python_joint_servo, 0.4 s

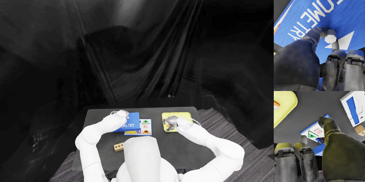R joints 86 -65 -15 98 -94 8 -7, 472 -237 137, 2 16 -99, -100 -9 -3, 46, tips -49 -69 201, -47 -124 200, -22 -77 99, -3 -78 93, 16 -85 82. L joints 104 -21 -45 71 -66 8 -19, 579 124 111, -1 12 -99, 100 -1 -1, 20, tips -47 77 196, -47 105 194, -28 75 100, -8 77 94, 9 86 86. Camera -46 25 1231, 66 -2 -75, -7 -100 -3
right.servo_j([1.500, -1.136, -0.263, 1.714, -1.647, 0.146, -0.126])
right.gripper.move(0.046)
right.move_thumb(-0.049, -0.069, 0.201)
right.move_index(-0.047, -0.124, 0.200)
right.move_middle(-0.022, -0.077, 0.099)
right.move_ring(-0.003, -0.078, 0.093)
right.move_little(0.016, -0.085, 0.082)
left.servo_j([1.820, -0.371, -0.792, 1.233, -1.151, 0.131, -0.335])
left.gripper.move(0.020)
left.move_thumb(-0.047, 0.077, 0.196)
left.move_index(-0.047, 0.105, 0.194)
left.move_middle(-0.028, 0.075, 0.100)
left.move_ring(-0.008, 0.077, 0.094)
left.move_little(0.009, 0.086, 0.086)

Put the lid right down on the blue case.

right.gripper.move(0.048)
right.move_thumb(-0.049, -0.070, 0.201)
right.move_index(-0.047, -0.123, 0.200)
left.servo_j([1.835, -0.157, -0.783, 1.237, -1.034, 0.129, -0.442])
left.gripper.move(0.000)
